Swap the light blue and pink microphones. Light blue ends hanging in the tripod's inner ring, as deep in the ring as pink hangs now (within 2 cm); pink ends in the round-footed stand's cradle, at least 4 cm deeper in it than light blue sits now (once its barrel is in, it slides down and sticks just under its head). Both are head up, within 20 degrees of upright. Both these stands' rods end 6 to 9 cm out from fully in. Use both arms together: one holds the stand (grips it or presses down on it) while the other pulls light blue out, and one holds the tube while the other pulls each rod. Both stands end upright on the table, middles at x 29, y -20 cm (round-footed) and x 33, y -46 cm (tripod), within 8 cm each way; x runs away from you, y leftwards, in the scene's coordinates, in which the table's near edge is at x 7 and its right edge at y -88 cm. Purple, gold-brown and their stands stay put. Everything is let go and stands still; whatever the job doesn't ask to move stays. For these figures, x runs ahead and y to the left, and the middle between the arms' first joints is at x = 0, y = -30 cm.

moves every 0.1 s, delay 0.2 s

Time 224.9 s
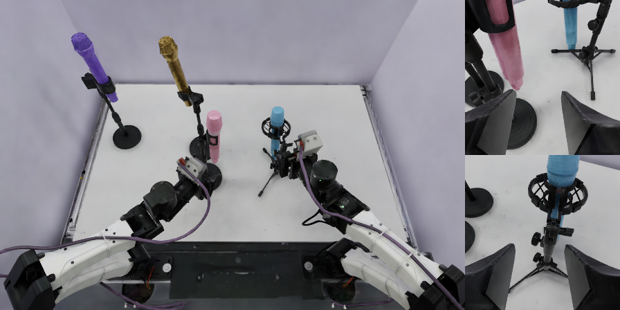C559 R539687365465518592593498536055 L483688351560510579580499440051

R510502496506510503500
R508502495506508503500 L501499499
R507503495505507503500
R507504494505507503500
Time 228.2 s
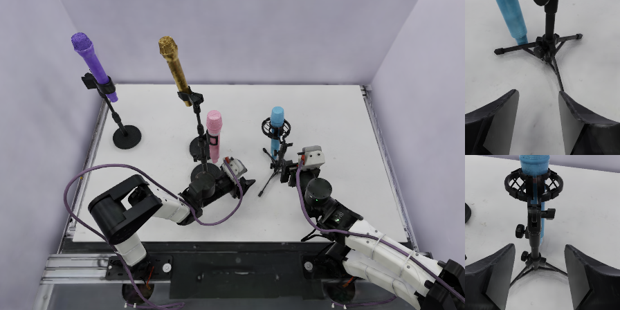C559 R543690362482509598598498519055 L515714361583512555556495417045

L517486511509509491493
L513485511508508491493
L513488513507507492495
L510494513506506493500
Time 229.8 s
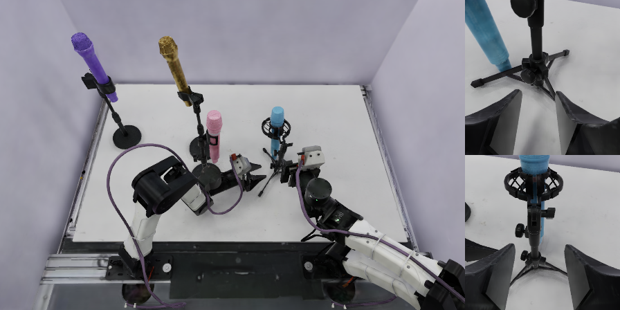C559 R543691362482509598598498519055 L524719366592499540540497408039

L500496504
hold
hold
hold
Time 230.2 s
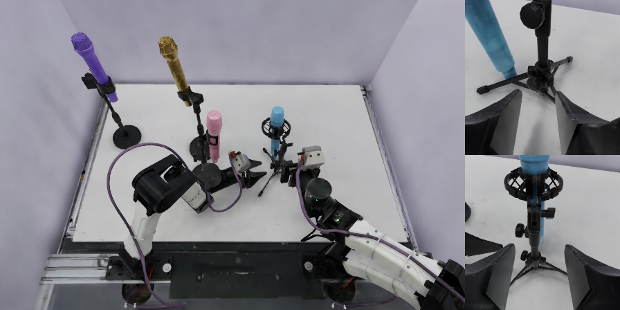C559 R543691362482509598598498519055 L524717368592496540540497408039

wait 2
R498500513496499500500 L513500504
R496500524493498499500 L524499508
R496499528493498499500 L527498509
R493495529494498500500 L526503507498500502500
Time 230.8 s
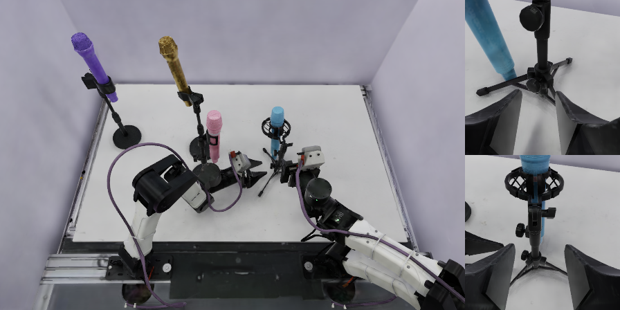C559 R543692363481511598598497519055 L526715370592493539539498408039

R490492523497496502500 L522508504496499504500
R490487520499497503500 L520511505496498504500
R493485517501498504500 L515511504496498504500
R495486516501499504500 L513511503496498504500
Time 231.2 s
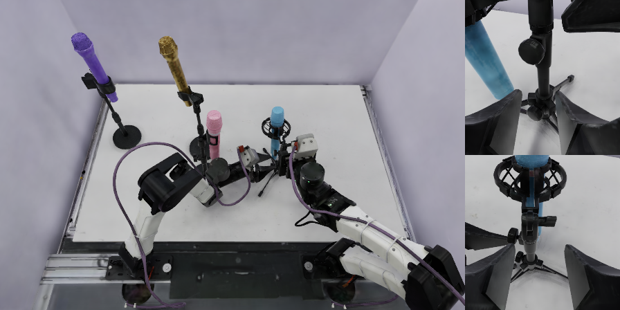C559 R542696370481521596598495521055 L533713372592491538538499407039

R496485515502500504500 L511511502496498504500
R496484517502500504500 L512508502497498504500
R496483517503500504500 L513508502497498503500
R496483517503501504500 L513508502497498503500
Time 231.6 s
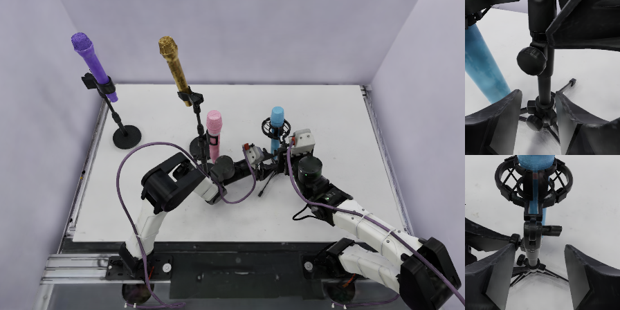C559 R541697372479524595597496522055 L536714374592492538538498408039

R496482517503501504500 L512509502497498503500
R496480515504501504500 L509509501497498504500
R497481513504501504500 L507508500498498503500
R499482510504501504500 L505508499498499503500
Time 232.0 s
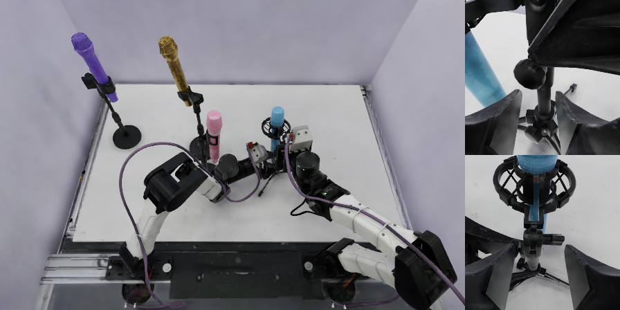C559 R540698375479526594597496523055 L539714375592493539539498408039

R499482510505501504500 L504507498498499503500
R499482510505501504500 L504507498498499503500
R499482509505501504500 L504506498498499503500
R499483508504501503500 L504505498
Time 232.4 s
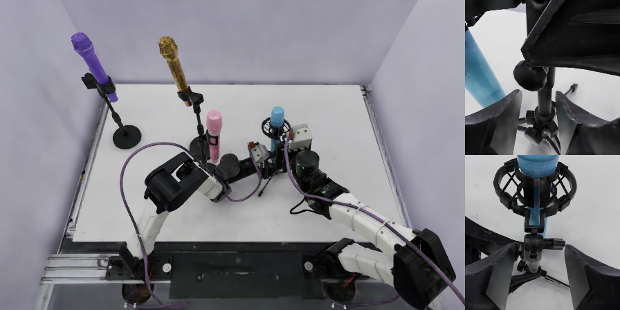C559 R540697376479527594597496523055 L539714376592494539539498408039

R498485506504501503500 L502503499
R499491503
R500498501
R501502500 L499498501
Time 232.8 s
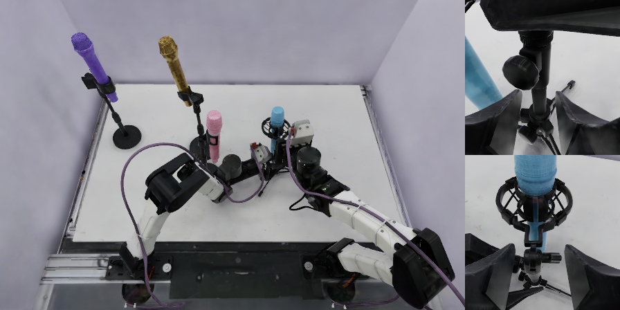C559 R540693378479522595598499522055 L540716375592497539539496408039

R501503499499500499460 L500497501501500499462
R501503499499500499460 L500497501501500499462
R501503499499500499460 L500497500501500499475
R500504499499499499465 L499497502500499499488
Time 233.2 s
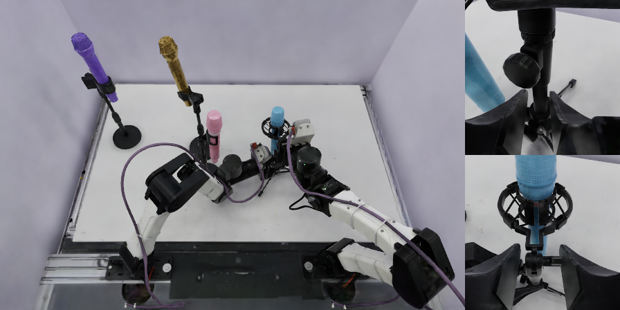C559 R540692378479521596598499521040 L540716375592497539539497408020

R500503499499500499465 L499497502500499499488
R500503499499500499464 L499498502500499499488
R500503499 L499498501
R501503499 L500498501
R501503499 L500498501
R501503499 L500498501
R501503499 L499498501
R501503499 L499498501
R500503499 L499498501
R501503499 L500498501
R501503499 L500498500
R501503499 L500498500
R500503499 L499498501
R500503499 L499498502
R501503499 L499498501
R501503499
R500494501502500501490 L498513498497500503490
R499484502504500503490 L496529497493500507490
R499484502504500503490 L496529497493500508490
R499469503506500504490 L494539495490500510490
R499454504507500504490 L492550493488500513490
R498449504508500505490 L492553492487500514490
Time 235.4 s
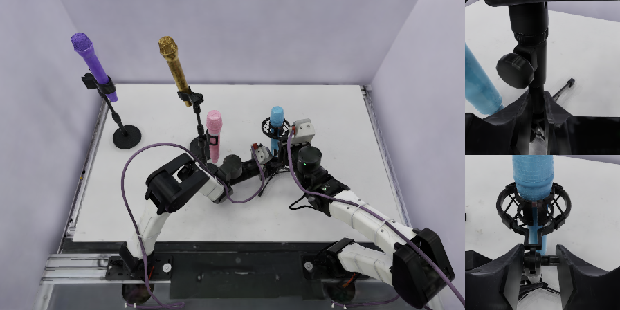C559 R540692378479521596598499521036 L541716374592497539539497408014

R498438504509500505490 L492553492487501514490
R498427505512500507490 L490554494488501515490
R498428506514500507490 L489555495488501515490
R498418507516499508490 L488556496488501516490
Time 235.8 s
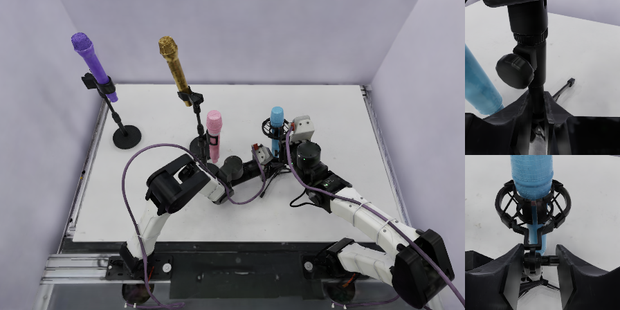C559 R540692378480528594598498521036 L542716373592496539539496408014

R497421508518500509490 L488560496487501518490
R497423508520500510490 L487561497487500518490
R498426510521501511490 L487562497487500518490
R498426510522501511490 L487563498486500519490
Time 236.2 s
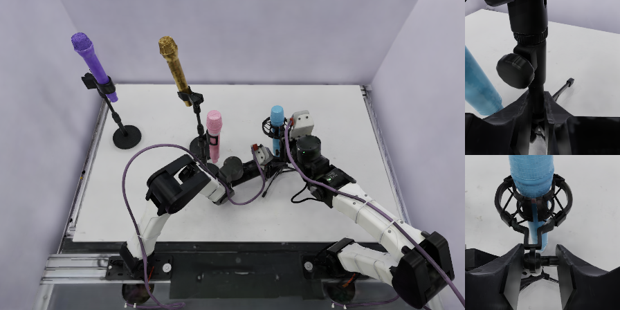C559 R540689377480534592597496523036 L542713373592492538538497408014

R497426510522501511490 L487563498486500519490
R497426510522501511490 L487562497486500518490
R497427511522501511490 L487562498486500518490
R498418511522501511490 L487563498486500518490
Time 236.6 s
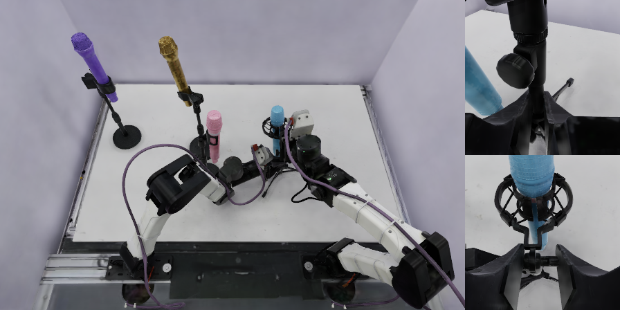C559 R540689376480535592597496523036 L542713373592492538538497408014

R498423511522501511490 L487563497486500518490
R498433511520501510490 L487564496485500519490
R499447511518502510490 L488566495483500519490
R499454511517502509490 L489567494482501519490
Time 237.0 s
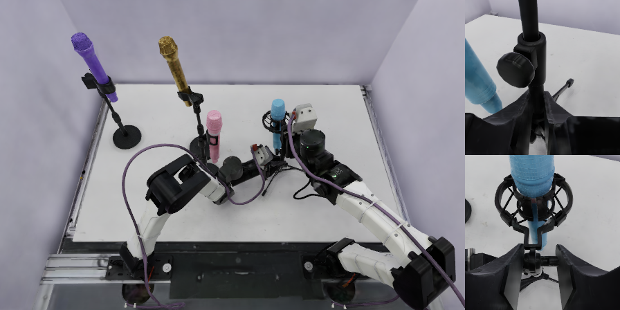C559 R540680377478531593597497524036 L542712374592490539539500408014

R499455511517502509490 L489567494482501519490
R499455511517502509490 L489567494482501519490
R499456511516502509490 L489567494482501519490
R499458511516502509490 L489567494482501519490
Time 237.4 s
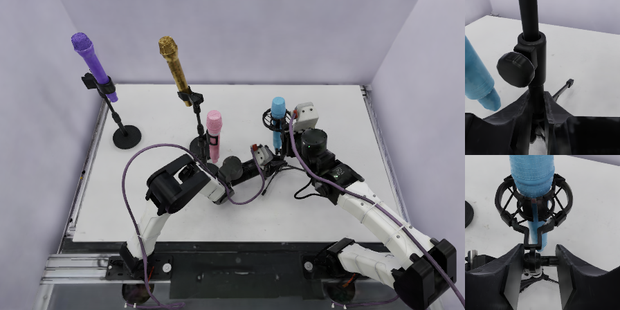C559 R540679376478530593597497524036 L542712374592490539539500408014

R498461511515502509490 L489567494482501519490
R498472510512502507490 L491555495484501515490
R498480509509502505490 L493546496487501513490
R499485508508502504490 L494542497488501512490
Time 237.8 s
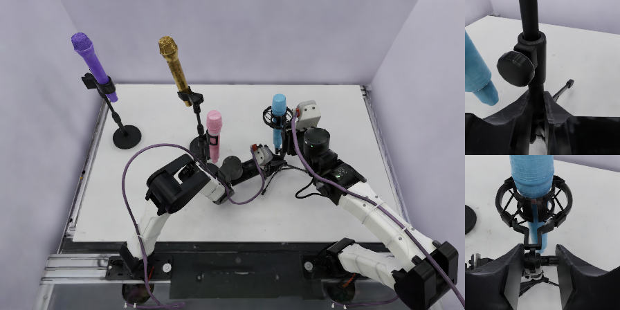C559 R540676377477527594597498524036 L541712374591490539540501408014

R499488508506502503490 L495536497489501510490
R499491507505502503490 L496531497490501509490
R499493507505502502490 L497528497491502508490
R499496506504502502490 L497527497491502508490
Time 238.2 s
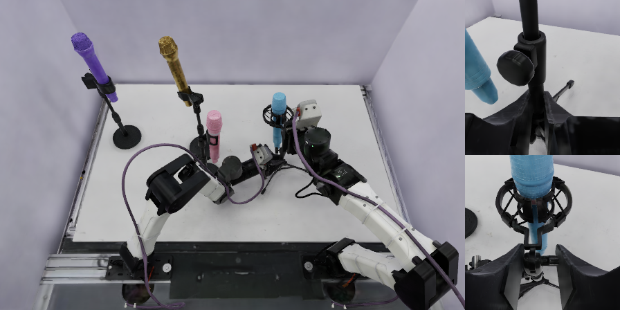C559 R540675377477526594597498524036 L541711374591489540540501408014

R500497506503502502490 L498525498492502508490
R500499506503502502490 L498522498492502507490
R500501506502502501490 L498520498493502506490
R500502505 L499518498493502506490
R500504505 L499516498494502505490
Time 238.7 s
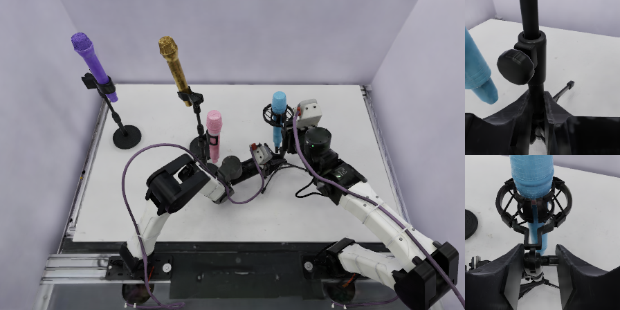C559 R540674377477525594597498524036 L541711375591488540541501409014

R500504505 L499517498494502505490
R500504505 L499517498494502506490
R500505505 L499518498493502506490
R500506505 L499519497493503506490
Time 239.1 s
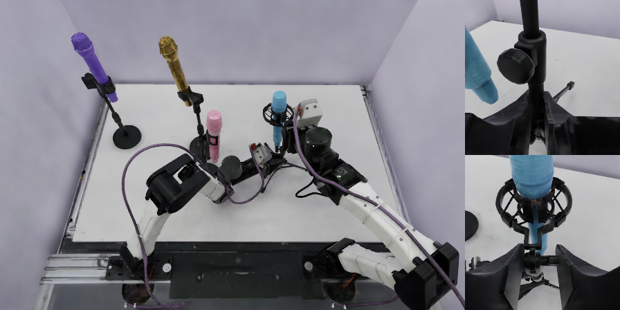C559 R540674377477524594597498524036 L541710375591487540541501409014

R499507505 L499519497493503506490
R499507505 L499520497493503506490
R500507504 L499520497493503507490
R500508504 L499520497493502507490
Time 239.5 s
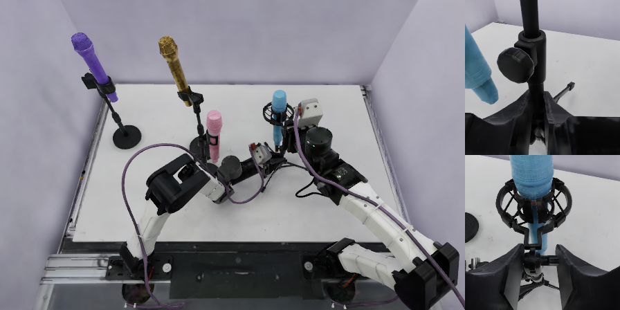C559 R540673378477523595597499524036 L541709375590486541541502409014

R500507504 L499519497493502506490
R499507504 L500519497493502506490
R499507503 L500518497494502506490
R499505502 L500517497495501506490
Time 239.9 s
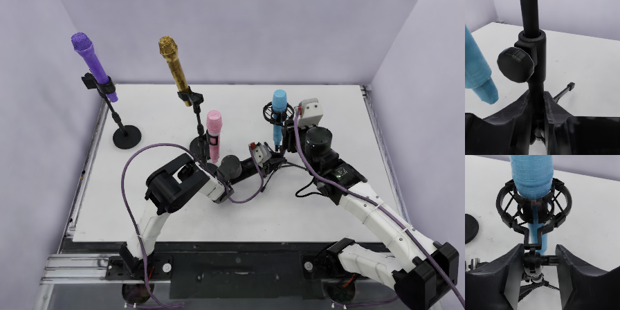C559 R540673378478523595597499523036 L541710375591487540540501409014

R499503501 L500515498496500505490
R498501501 L500513498497500504490
R498500500 L500511498498500503490
R498499500 L500510498498500503490
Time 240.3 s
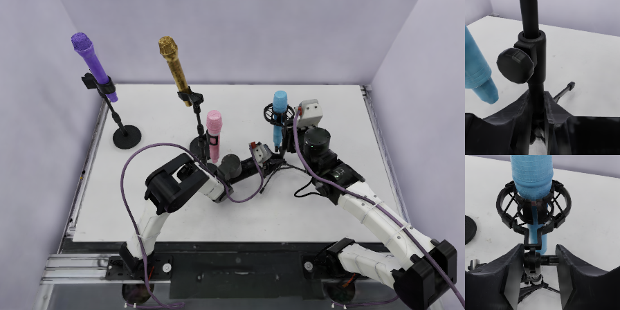C559 R540675379479523595598500521036 L541711375592490539539499408014

R498498500 L500509498498500503490
R498498500 L500508499
R498497500 L500507499
R498497500 L500507499
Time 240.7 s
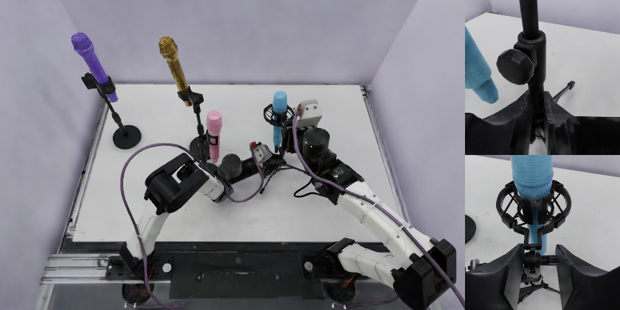C559 R540675379480524595598500521036 L541712375592492539539498408014

R498497500 L499507499
R498497500 L499506499
R498497500 L499506499
R498497500 L500506499
R499497500 L500506499
R499497500 L500506499
R499497500 L500506499
R499497500 L500506499
R499497500 L500506499
R499497500 L500506499
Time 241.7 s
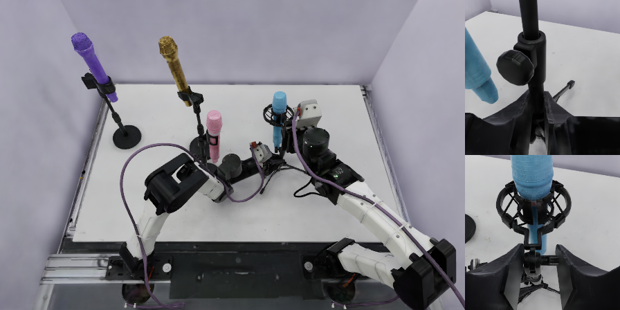C559 R540675379479524595598499522036 L541712375592492539539498408014

R500497500 L500506499
R500497500 L499506499
R500495501503500502490 L498521497496500505490
R499493503506500504490 L496537495492500509490
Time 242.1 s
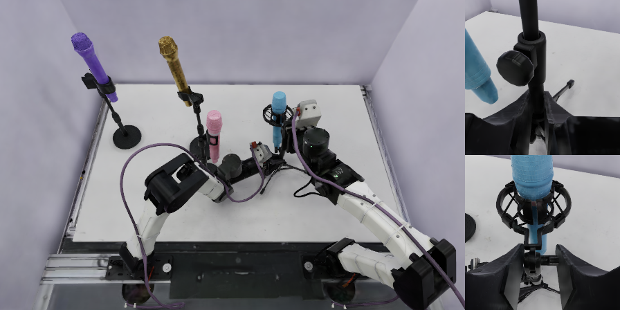C559 R540675379478524595597499522036 L541712375592492539539498408014

R499492503507500504490 L495541495491500511490
R499481504510501506490 L494550493489500513490
R500466505513502508490 L493557492487500515490
R501456506514503509490 L493553493488500513490
R502450506515503510490 L494548494489500512490
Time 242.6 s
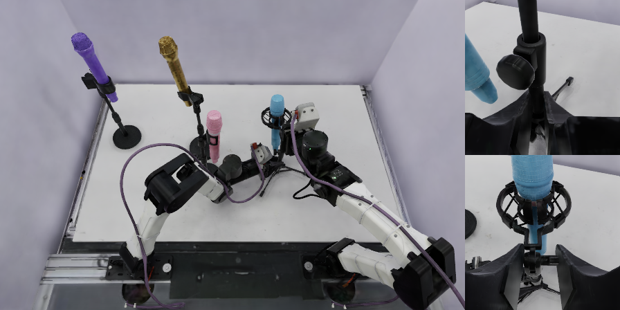C559 R539678378477524594597499524036 L540715374592496539539497408014

R502449505515503510490 L494545494490500511490
R502446505514503510490 L494545494490500511490
R502447505514503510490 L494545494490500511490
R502447505514503510490 L494545494490500511490
R502447505514503510490 L494545494490500511490
R502447505514503510490 L494545494490500511490
R502447505514503510490 L494545494490500511490
R502449505514503510490 L494545493490500511490
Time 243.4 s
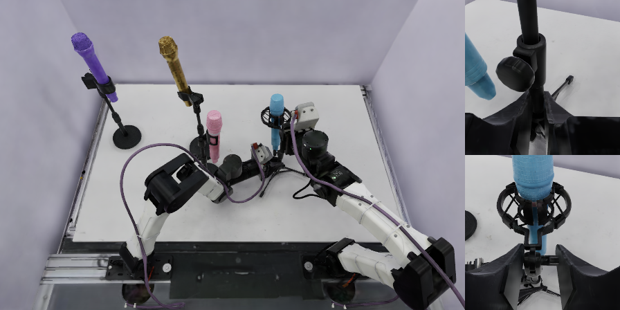C559 R539677379476523594597498525036 L540716374592498539539497408014

R503466504509503508490 L497534495493500508490
R503483503505503506490 L498524497496501506490
R503495503502503504490 L499521498496500505490
R503503502499503503490 L499515498498500503490
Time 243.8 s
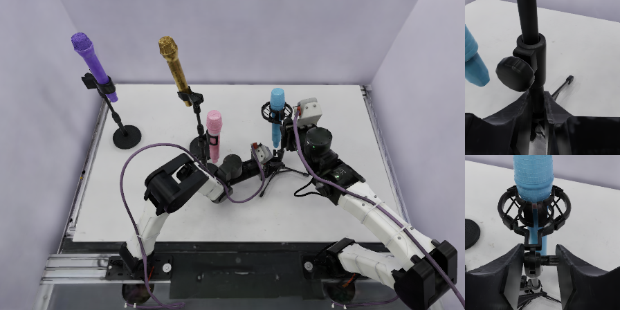C559 R539671379476518595597498525036 L540716374592498539539496408014

R503507502498503502490 L500511498499500502490
R503510501497503502490 L500507499500500501490
R503512501496503501490 L500503499501500500490
R503514501496503501490 L501500499501500499490
R504516500495503500490 L501498500502500498490
R504518500495503500490 L501495500503500497490
R504520500494503500490 L502492500503500497490
R504521500493503499490 L502490501504500496490
R504521500493503499490 L502490501504500496490
R504521500494503499490 L502490500504500496490
R504521500494503499490 L502490501504500496490
R504521500494503499490 L502490501504500496490
R504521500494503499490 L502490501504500496490
R504520500494503499490 L502490501504500496490
R503520500494502499490 L502490501504500496490
R502520499494501499490 L502491501503500496490
R501519499494501498490 L502492501503500497490
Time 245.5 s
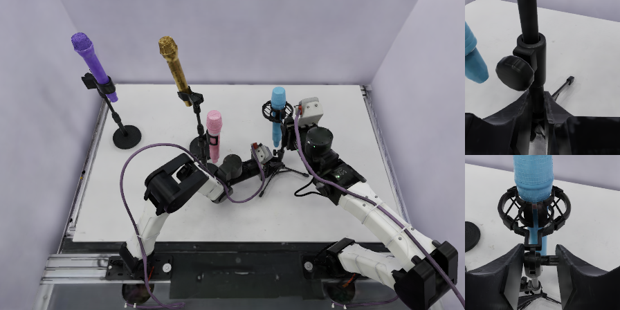C559 R539671379477518596597499523036 L540716374592498539539497408014

R501519499494500498490 L502492501503500497490
R500519499495500498490 L502492501502500497490
R500518499495500498490 L501492501502500498490
R500518499495499498490 L501492501
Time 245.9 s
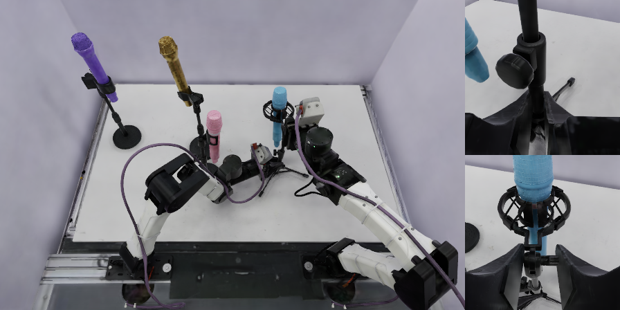C559 R540671379478518596597500522036 L540716374592497539539497408014

R500518499495499498490 L501492500
R499517499495499498490 L501492500
R499517498495499498490 L501492500
R499517498495499497490 L501493500
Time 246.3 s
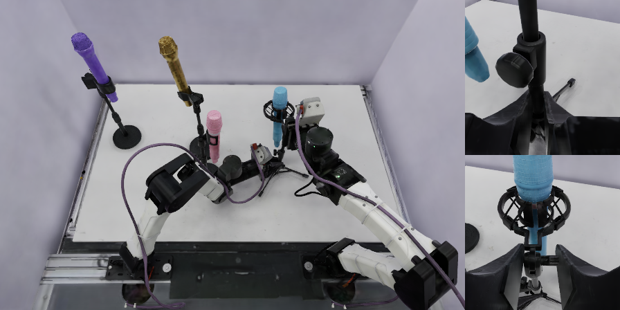C559 R540671379479518596598500522036 L540716374592496539539497408014

R499517498495499497490 L501493500
R499516498495499497490 L501493500
R499516498495499497490 L501493500
R499516498495499497490 L501493501
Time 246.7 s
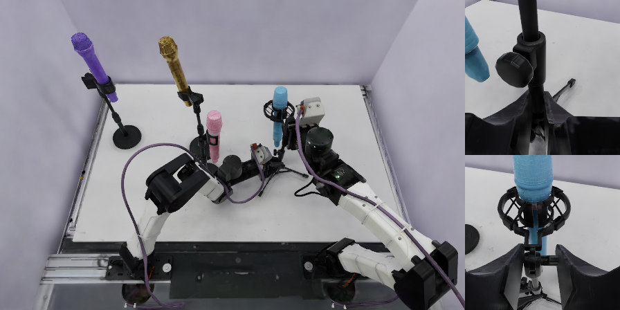C559 R540671379479517596598501521036 L540716374592496540539497408014

R499516498495499497490 L501493501
R499516498495499497490 L501494501
R499516498495499497490 L501494500
R499516498495499497490 L501494500
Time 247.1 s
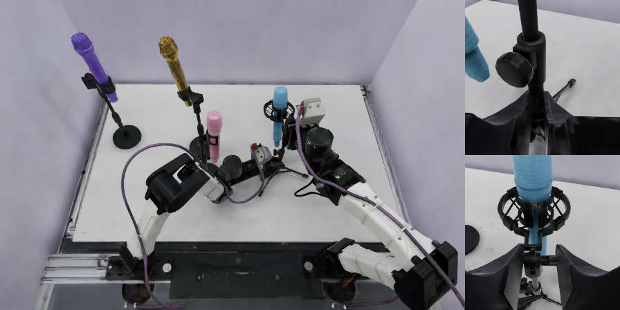C559 R540671379479517596598501521036 L540716374592496540539497408014

R499516498494499497490 L501494501
R499516498494498497490 L501494501
R499516498494498497490 L501494501
R499516498494498497490 L501494501
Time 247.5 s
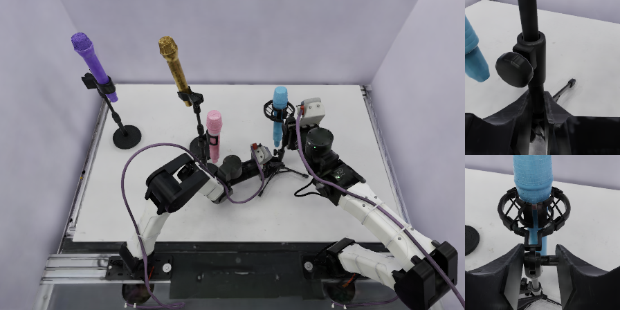C559 R540671380479517596598501521036 L540716374592497540539497408013

R498515497495498497490 L501495501
R498515497495498497490 L501494501
R498515497495498497490 L501495500
R498516497494498497490 L501495500
R498516497494498497490 L501495501
R498515497495498497490 L500495501
R499513497495498497490 L500495501
R499513497495498497490 L501495500
R498514497495498497490 L501495500
R498513496495498497490 L500496500
R498512496495498497490 L500495501
R499514495493498496490 L500497500
R500515494491498494490 L500499500
R500520492489498493490
R501526491487498492490
R501531490486498491490
R502536489485497490490
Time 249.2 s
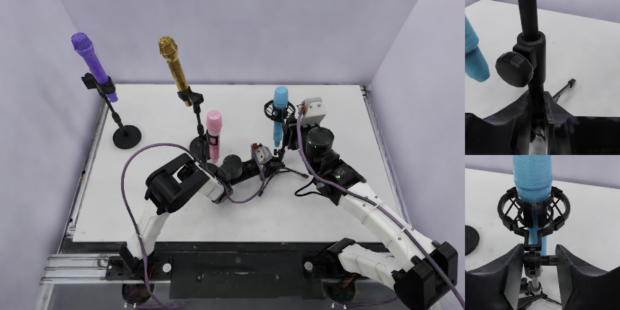C559 R541671379479518596598501521036 L540716374592497539539497408014

R502540488484497489490
R502545487483497489490
R502546487483497489490
R502547487483497489490
R502548487483497489490
R502549487483497489490
R502551487483497489490
R502552487483497489490
R502551487483497489490
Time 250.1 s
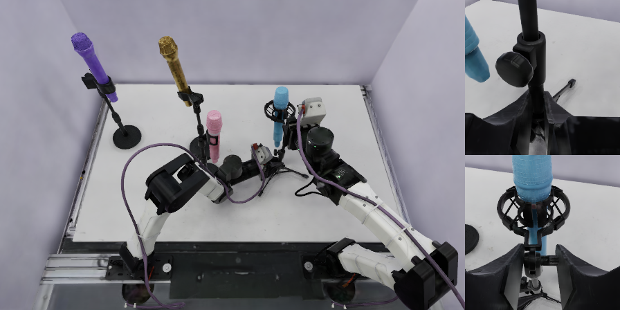C559 R541671379480518596598502520036 L541716374592497539539497408014

R502550487484497489490
R502548487484497489490
R502546487484497489490
R502543487485497489490
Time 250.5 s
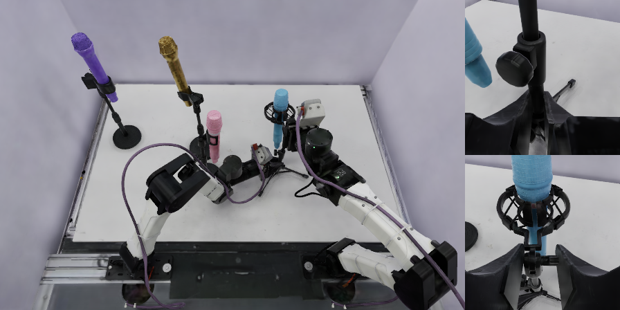C559 R541673379480520596598502520036 L541716374592496539539498408014

R502543488485497489490
R502543488485497489490
R502543488485497489490
R500534490488497491490
R499526492491497492490
R499521493493497494490
R499521494493497494490
R498516494494497494490 L500498500
R498513495495497495490 L500497500
R498510496496497496490 L500497500
R497507496497497496490 L500497500
R497504497498498497490 L500496500
R497501497499498497490 L500496500
R497500498500498498490 L500495500
R497500498500498498490 L500495500
R497501498499498498490 L500496500
R496501498499498497490 L500496500
R496501498499498497490 L500496500
R497501498499498498490 L500496500
R497500498500498498490 L500496500
R497500498500498498490 L500496500
R497500498500498498490 L500496500
R499501499 L500496500
L500496500
L500496500
L500496500
L500497500
L500497500
L500497500
L500497500
L500497500
L500497500
L500497500
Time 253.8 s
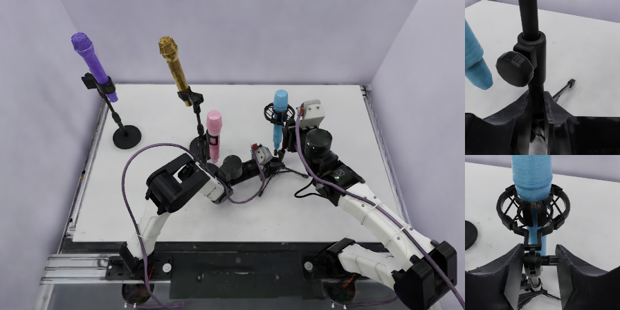C559 R541674379479520596598501521036 L541716374592497539539497408014

L500497500
L500497500
L500497500
L500497500
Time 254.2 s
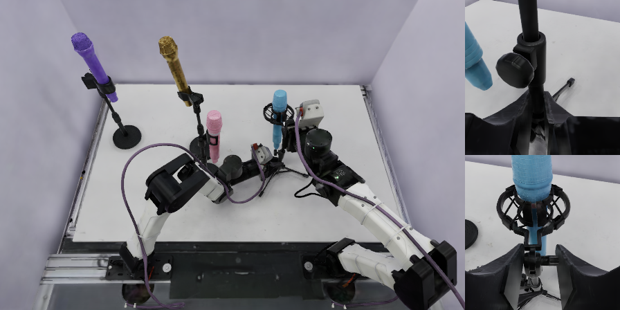C559 R540674379478520596598500522036 L541716374592497540539497408014

R501500500499500499519 L500497500501500499530
R501500500499501499519 L500498500501500499530
R501500500499501500518 L500498500501500499527
R497486502504502508500 L500516500498500503500
R495469503510502514500 L501535501494500508500
R494467504510501515500 L501539501493500509500
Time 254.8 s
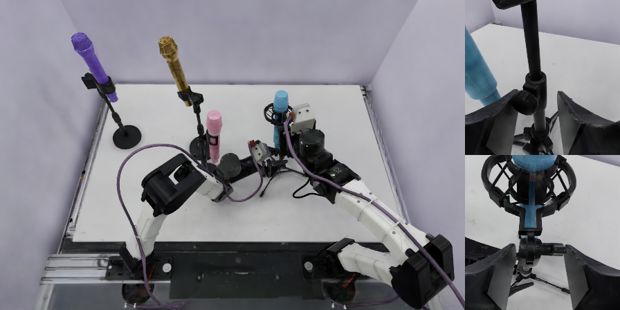C559 R542683378481533592597489524054 L541705374591486539539500408043

R493469504510501514500 L501537501494500509500
R496472490508501512500 L487533495494500508500
R499475476506500509500 L473521488496500505500
R501481474505500506500 L471510487
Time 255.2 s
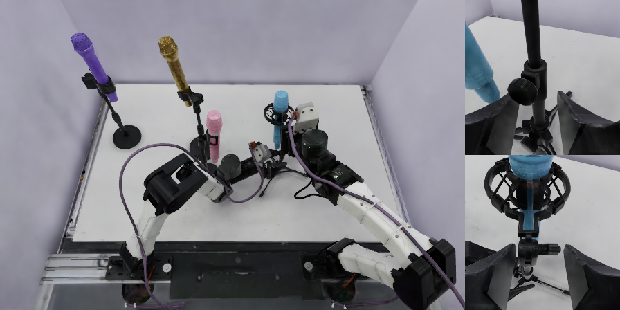C559 R542679378481528594597493522054 L541712374592491539539498408043

R504490468502499503500 L465498484
R506503467 L466479482505501496500
R504512473494500498500 L471473483506501495500
R498511477495497497500 L470473481506498496500
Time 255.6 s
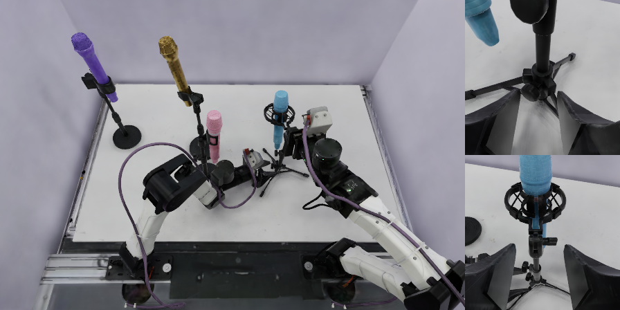C559 R543668370478517596597500522054 L532723371591503541541494409043

R493510484495495497500 L470474478506496497500
R490510487496493497500 L469480477505495498500
R483507492497489498500 L466480479504491500500
R477503496499486499500 L464479481504488501500
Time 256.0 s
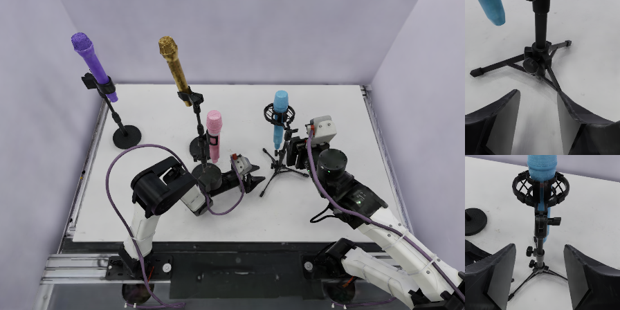C559 R542668362475518595597500525054 L522722365590504543543494410043

R472502499500483499500 L463482481503486502500
R467502501500481499505 L460486484502485503500
R465500503502479499505 L458494487500484505500
R465499505503480500500 L457502489498484507500
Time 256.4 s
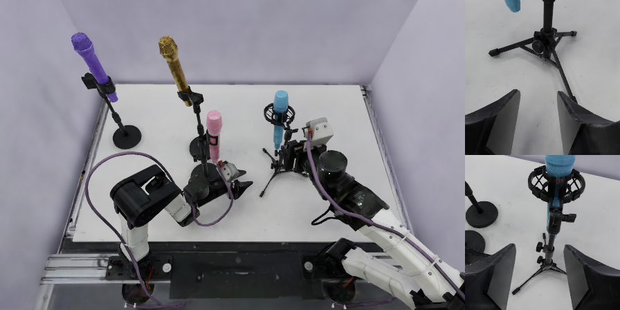C559 R538668360464519592593501536055 L509716359584505553554495416043

R464499505504479500500 L454504493497483508500
R464498505504479501500 L452505495496483508500
R464498504504479501500 L452508496495484508500
R464499503505479502500 L449512498494484508500
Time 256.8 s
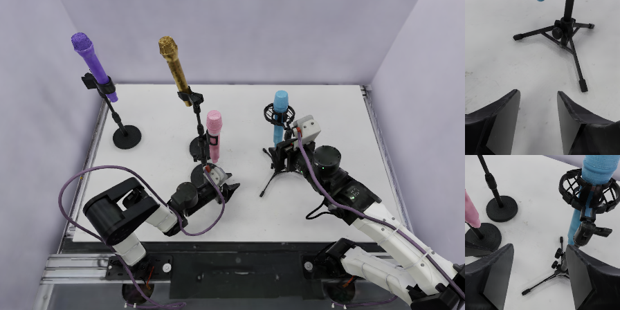C559 R529670361450520584586500551058 L497715356575510565566496425043

R464499503505478502500 L446516502493483509500
R465499503505478502500 L446519503492483509500
R465501503505478502506 L447521502491483508500
R464501502505478502506 L447523501490483508500
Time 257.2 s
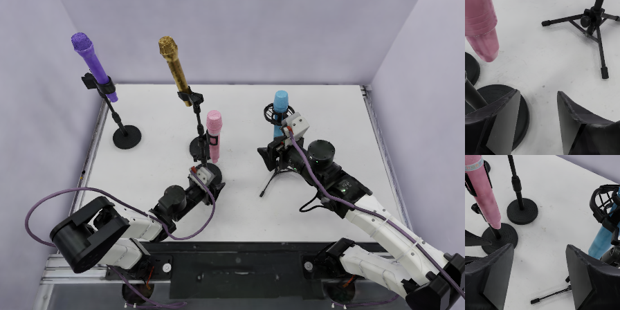C559 R520671363436518574576502565058 L484714357564515575576497436043

R465499501505478502500 L449525499489484508500
R465496501505478503500 L464523497491489506500
R466493502506478503500 L479520495493494505500
R467487502506479504500 L490520493494498504500
